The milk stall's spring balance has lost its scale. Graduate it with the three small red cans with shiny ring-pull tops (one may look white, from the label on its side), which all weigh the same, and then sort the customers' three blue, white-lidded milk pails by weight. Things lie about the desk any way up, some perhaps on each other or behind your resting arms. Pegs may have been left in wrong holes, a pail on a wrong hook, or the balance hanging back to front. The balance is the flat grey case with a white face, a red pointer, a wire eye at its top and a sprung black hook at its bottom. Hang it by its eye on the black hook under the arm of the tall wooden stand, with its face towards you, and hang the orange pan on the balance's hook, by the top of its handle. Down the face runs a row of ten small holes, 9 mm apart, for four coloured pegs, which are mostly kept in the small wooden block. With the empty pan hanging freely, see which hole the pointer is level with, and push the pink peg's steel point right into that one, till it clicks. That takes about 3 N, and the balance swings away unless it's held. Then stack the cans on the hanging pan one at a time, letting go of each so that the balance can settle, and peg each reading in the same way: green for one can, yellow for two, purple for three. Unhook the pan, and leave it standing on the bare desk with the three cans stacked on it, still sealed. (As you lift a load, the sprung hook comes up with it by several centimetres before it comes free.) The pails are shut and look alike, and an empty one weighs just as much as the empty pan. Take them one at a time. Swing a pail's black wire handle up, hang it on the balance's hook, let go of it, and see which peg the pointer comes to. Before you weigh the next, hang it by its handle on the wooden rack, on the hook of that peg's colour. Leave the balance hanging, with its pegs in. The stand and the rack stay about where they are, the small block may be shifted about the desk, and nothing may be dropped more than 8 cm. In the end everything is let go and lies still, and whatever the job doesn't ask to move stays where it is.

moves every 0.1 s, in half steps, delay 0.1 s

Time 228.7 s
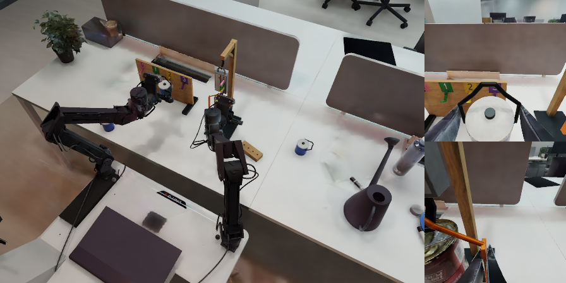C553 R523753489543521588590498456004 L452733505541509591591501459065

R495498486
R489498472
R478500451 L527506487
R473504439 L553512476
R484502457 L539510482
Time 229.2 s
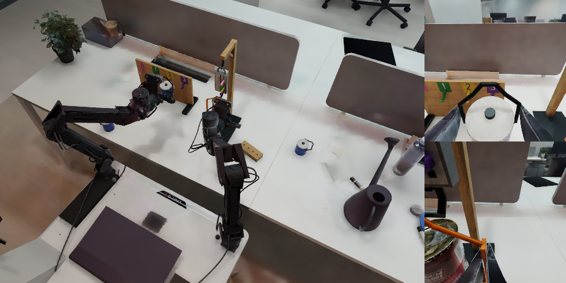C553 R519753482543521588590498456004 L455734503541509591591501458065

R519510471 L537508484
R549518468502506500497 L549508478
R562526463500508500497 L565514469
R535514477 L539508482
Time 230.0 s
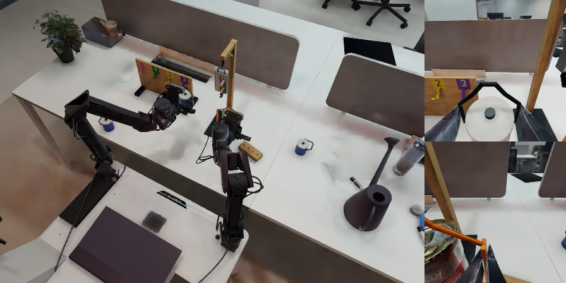C553 R533758472548521585587499451004 L476738494542509590591502458065

R542520504500500498497 L537510482
R549526514498500500497 L549512476
R565532515 L563516471
R548520508498502498497 L541512482
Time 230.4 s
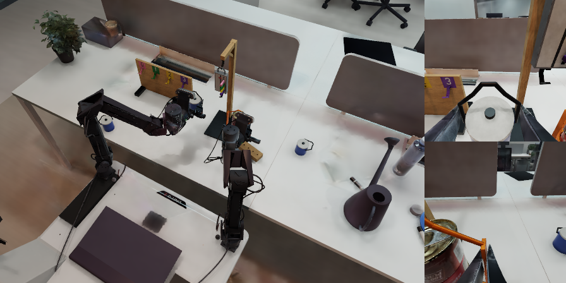C553 R544763472551522583585499448004 L486741489542508591591501458065

R541512518502500498497 L539510482
R547514530502500498497 L549512478
R563522533502502498497 L563520469
R545518520 L541516480
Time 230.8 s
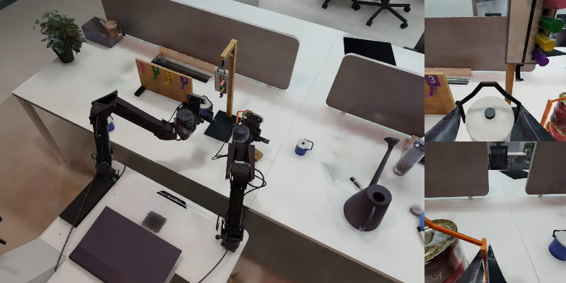C553 R555766476553522582584499445004 L496743485541508591591501458065

R533518521500500500497 L531510485
R531518525 L531508487
R533522525500498500497 L533510483
R531522517 L527512485
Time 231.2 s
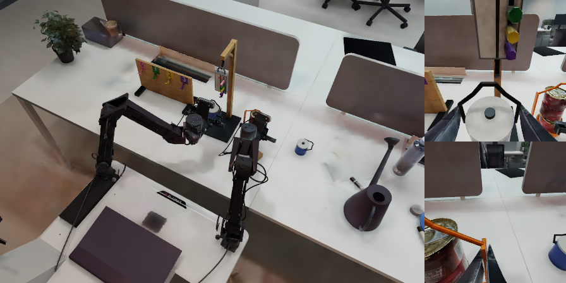C553 R563770480555523580583499444004 L504745481541508591591501458065

R516512511 L512508495
R502512506 L500506498
R496516506 L496504502
R496520504 L498504500
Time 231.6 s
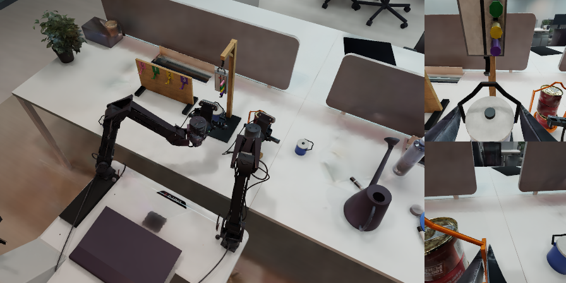C553 R567774481556523579582499442004 L507746480541508591591501458065

R496520502
R496514500
R496516500
R496518500
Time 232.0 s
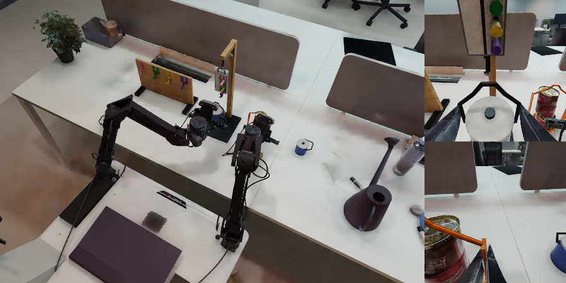C553 R567776481556523579582499442004 L507746480541508591591501459065

R496520500
R496514498
R496508498
R498504500
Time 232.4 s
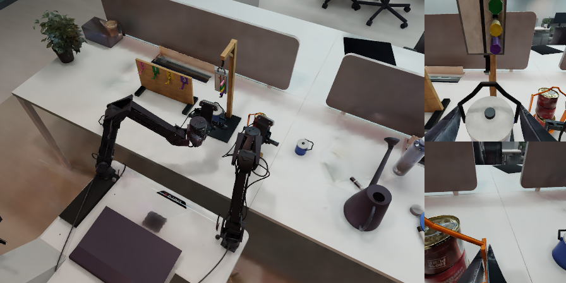C553 R567778481556523579582499442004 L507746480541508591591502459065

R496504500
R496506500
R498504498
hold
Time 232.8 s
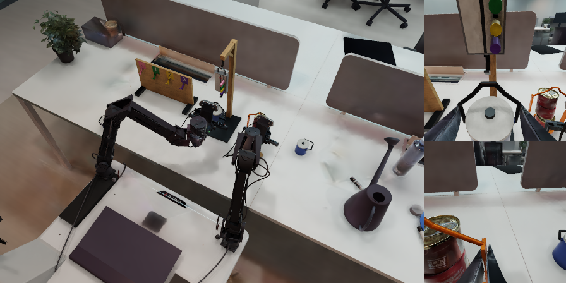C553 R566778481556523580582498443004 L506746480541508591591502459065

hold
hold
hold
R500502500500502500517 L505504526
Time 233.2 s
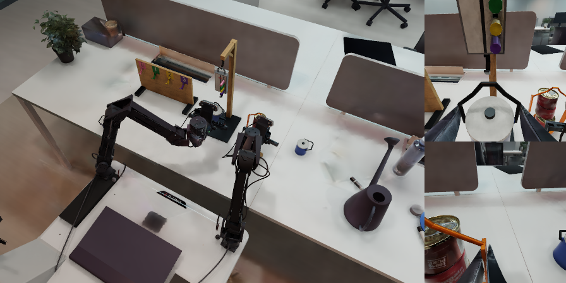C553 R566778481555523580582498443004 L506746480541509591591502459065

R500502500500502500517 L510508552
R500506500498500500512 L519508567
R498522496492500502500 L525506561
R498522494492500502500 L528510543
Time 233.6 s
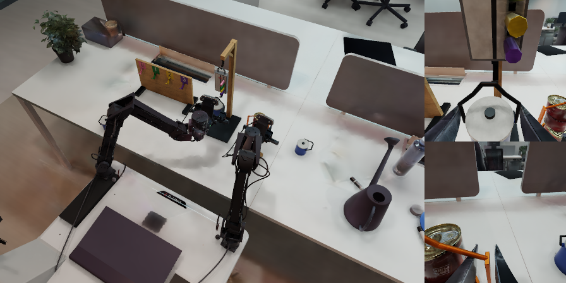C553 R566776482556519581582500443019 L508747491539509592592501460065

R500518496492500500500 L525520531
R500514498 L517530519
R500508498 L512528511
L508520506
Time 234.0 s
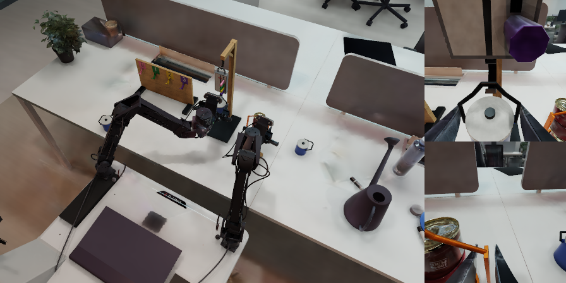C553 R566778482555522580582499443019 L511752495540510591591502460065

L506512504
L504516502
L504520502
L504522502
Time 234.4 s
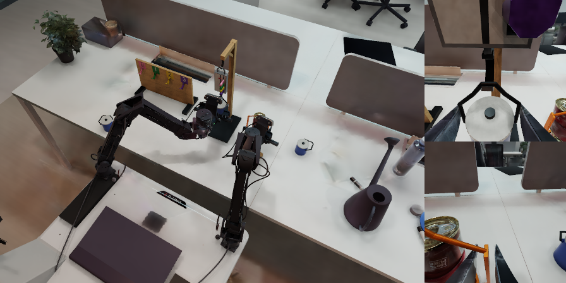C553 R566778482555522580582499443019 L511753496540509591591501459065

L504522502
L504524502
L504520502
L502516502
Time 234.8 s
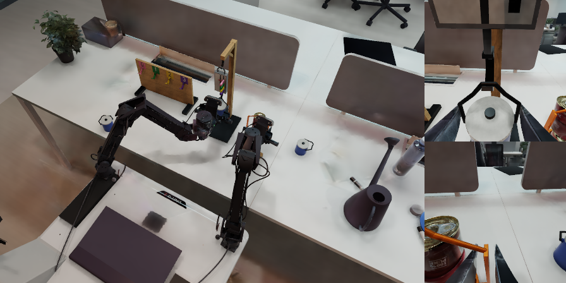C553 R566778481555522580582498444019 L511756496540508591591500460065

L502512502
L502512500
L504510500
L504510500
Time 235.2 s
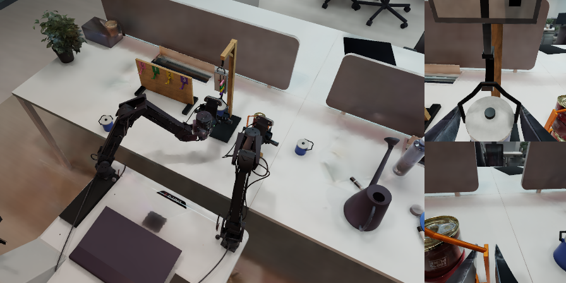C553 R566778481555522580582498444019 L511756496540508591591500459065

L502508500
L500504502
L500504500
hold
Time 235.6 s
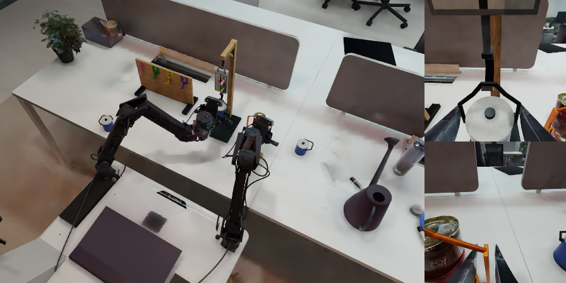C553 R566778481555522580582498444019 L512757496541509591591501459065

hold
hold
hold
R483494477500500500540 L500500500500500500520
R466486452500500500540 L500500500500500500520
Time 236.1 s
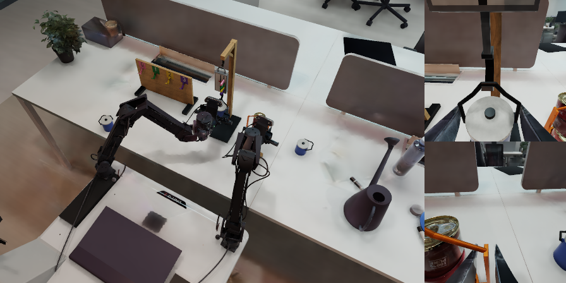C553 R566779480555523580582498444027 L511757496541509591591501459066

R474478465504502500540 L500500500500500500516
R499462476502508508529
R513456471491514518516
R533464471485518525505
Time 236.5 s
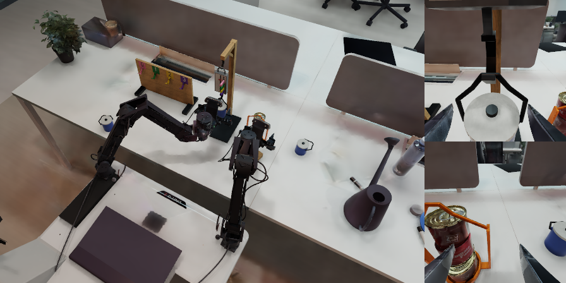C553 R562775474556526579582498442078 L511758496541509591591502459084

R545482480481520529500
R549504482477522533500
R543506484477520533500
R543508484477520533500
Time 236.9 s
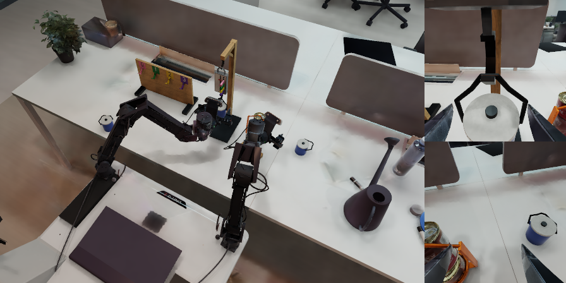C553 R571771470560545566573504431081 L511758496541509591591502459084

R543510482477520533500
R543518482477522533500
R541524480477522533500
R541524482477520533500
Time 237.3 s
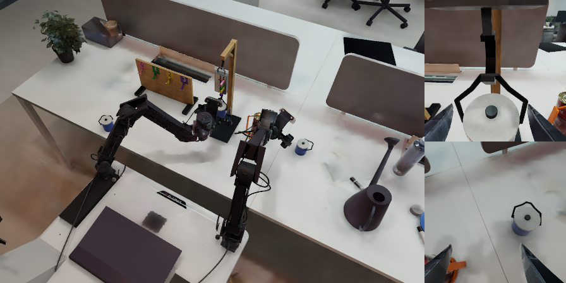C553 R580771468558564550561506421081 L511758496541509591591502459084

R541522482477520533500
R541524480477522533500
R539524480477522533500
R521516483485514521500
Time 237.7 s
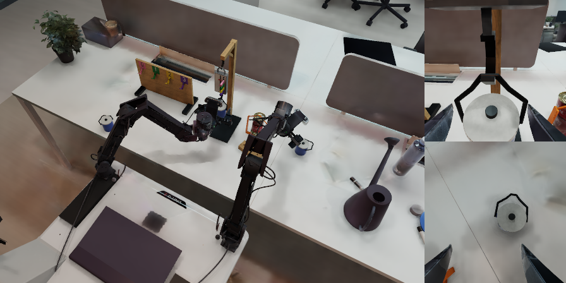C553 R590775466550581532549505413081 L511758496541509591591502459084

R515514485487512519500
R518510491487512519500
R520512491489512520500
R513510485489510514500
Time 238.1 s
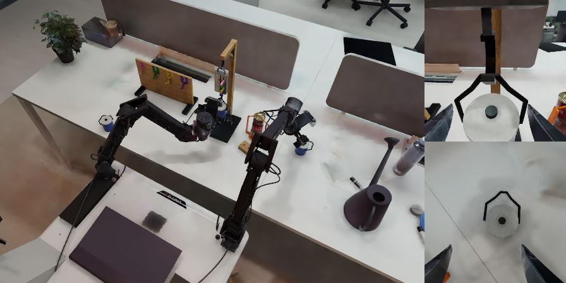C553 R594777464542588521541503409081 L511758496541509591591502459084

R507506488491508512500
R508504492494506510500
R508506492493506512500
R510506490491508512500
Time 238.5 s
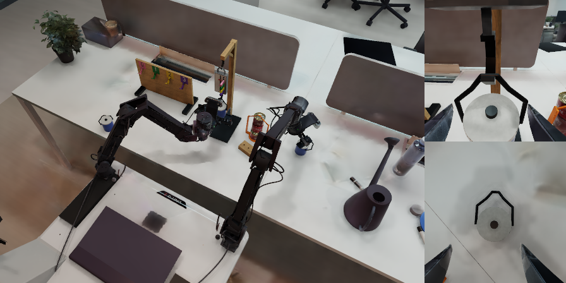C553 R597779463536592515537500407081 L511758496541509591591502459084

R510504490491508512500
R506506490494508510500
R500504490496506508500
R498500494
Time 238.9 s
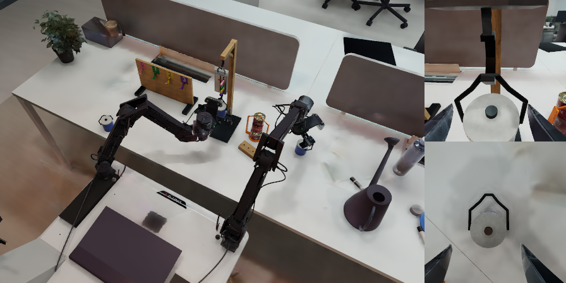C553 R600780462532594509533498406081 L511758496541509591591502459084

R496498498
R496498498
R496498498
hold
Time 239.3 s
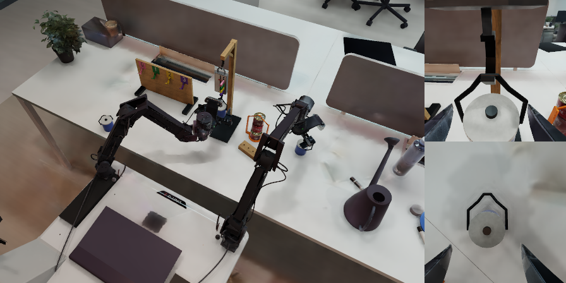C553 R600780462531595509532498405081 L511758496541509591591502459084

hold
hold
hold
hold
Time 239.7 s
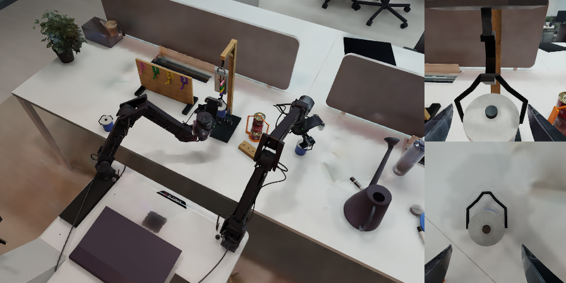C553 R599780462531595509532498405081 L511758496541509591591502459084

R508520504502498498500 L500486494
R514534507 L500476490
R516536509 L501470488
R512518507 L498480494
R510518504 L496494498
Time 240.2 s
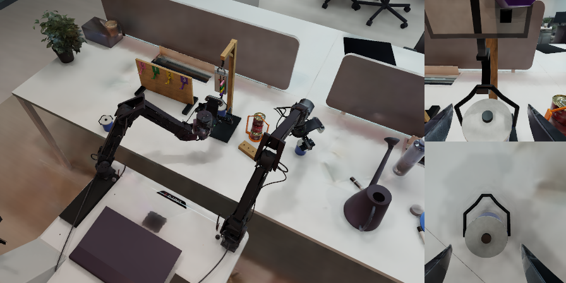C553 R601785462531595509532499405081 L512754494542509590591501458084

R510518504
R510520502
R508518502
R508516504
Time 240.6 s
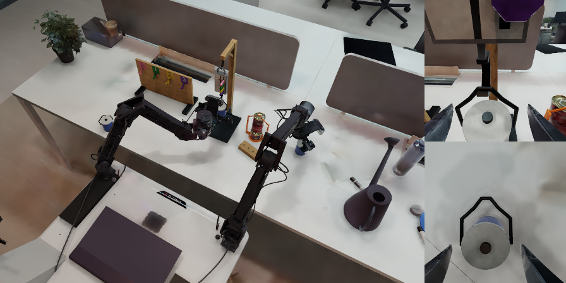C553 R602789463531595509532499405081 L512754494542509591591501458084

R508516502
R508518502
R506514502
R504506502
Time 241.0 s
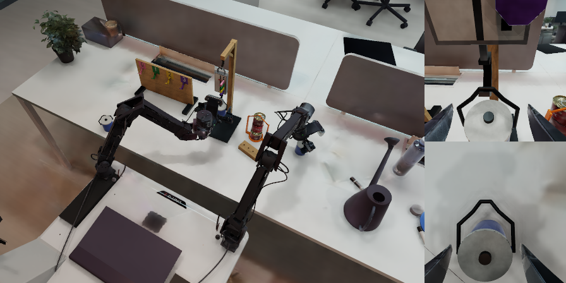C553 R603792463531595510532499405081 L512753494541509591591501459084

hold
hold
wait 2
R502500500502498500460 L500500500500500500460
R502502498500498500460 L500500500500500500460
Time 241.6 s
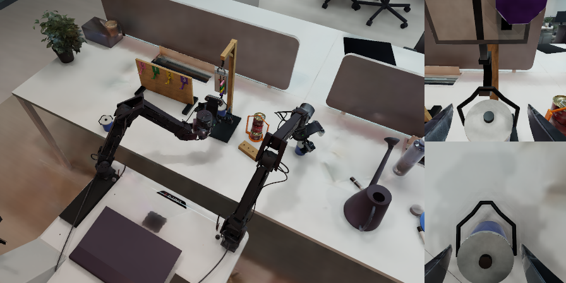C553 R603792464531595510532499405074 L512754494541509591591502459077

R502498500500500500460 L500500500500498500460
R500498500500500500460 L500500500500500500460
R500498500500500500460 L500500500500500500460
R500498500502500500460 L502500500500500500460
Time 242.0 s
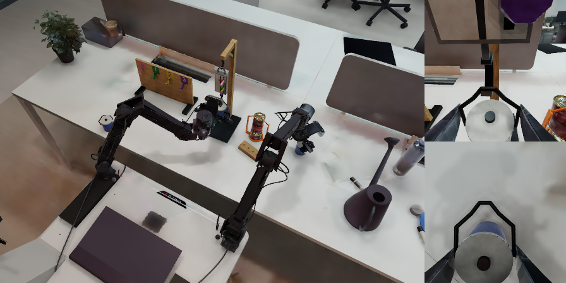C553 R603792463531595510533499406065 L512754494541509591591502459065

hold
hold
hold
hold
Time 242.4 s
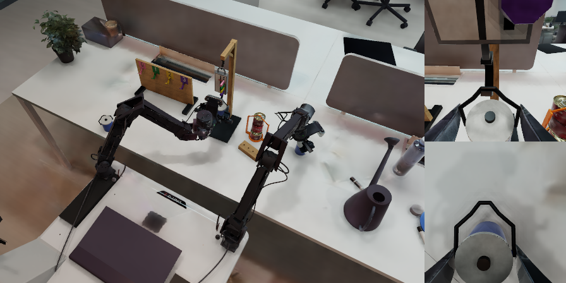C553 R603792463531595510533499406065 L512753494541509591591502459065

R494474494 L500484500
R488448489 L500468498
R467450471498494498490 L498460498
R456458458500492496490 L498460498
